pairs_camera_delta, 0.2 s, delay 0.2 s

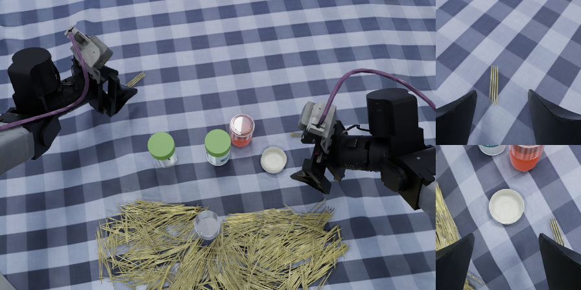R 157 24 725, -77 -5 64, 34 -88 34, 74. L -198 -133 801, 66 -49 57, 71 66 -26, 59. Camera 757, -1 -34 -94

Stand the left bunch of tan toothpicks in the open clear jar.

R: position x=-27 y=-4 z=+16 rotation rx=+0.1 ry=-0.3 rz=-0.6 grip=-1 | L: position x=-6 y=+2 z=+24 rotation rx=+0.1 ry=+0.4 rz=+0.8 grip=-14
